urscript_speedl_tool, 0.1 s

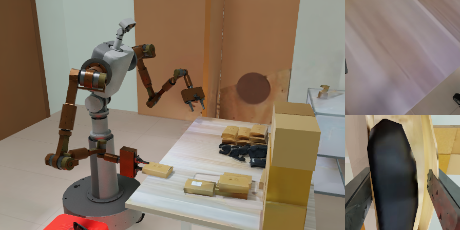R -136 870 1590, 93 5 -37, 5 -100 -2, 32. L 178 769 2237, 32 79 -52, -86 0 -52, 84. Base. Camera 892, 0 34 94, 100 0 0

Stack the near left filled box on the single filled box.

speedl(in_tool([0.000, 0.000, 0.000, 0.00, 0.00, 0.00]), a=5) # right
rq_move(171) # right
speedl(in_tool([0.000, 0.000, 0.000, 0.00, 0.00, 0.00]), a=5) # left
rq_move(1) # left
set_base([0.000, 0.000, 0.00])
